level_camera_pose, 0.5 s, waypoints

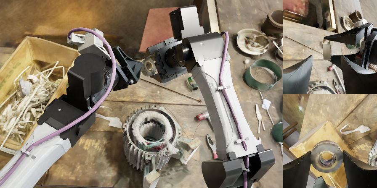R 42 565 406, -28 83 48, 38 55 -74, 55. L -16 519 370, 40 26 88, 76 -63 -15, 49. Camera 839, 2 88 48, 100 -2 0
R510641352472583548538555426055 L496630343540526588576437485049

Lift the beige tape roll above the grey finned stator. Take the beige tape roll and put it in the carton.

R509636351470580553537560429014 L497631343540528587576436486050
